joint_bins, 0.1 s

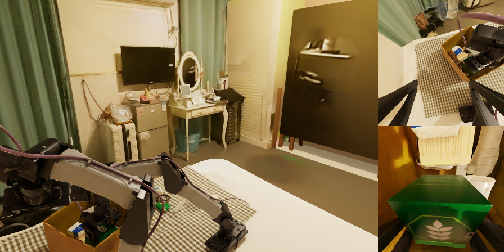R joints 53 138 132 -80 -7 38, 275 172 111, -6 14 -99, 26 -95 -15, 76. L joints 45 73 100 -88 30 54, 230 340 361, 65 -6 -76, -25 -96 -13, 89. Camera -439 409 772, 68 -66 -32, -69 -72 0

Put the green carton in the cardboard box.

128 127 126 129 128 128 200 128 128 128 128 128 128 255
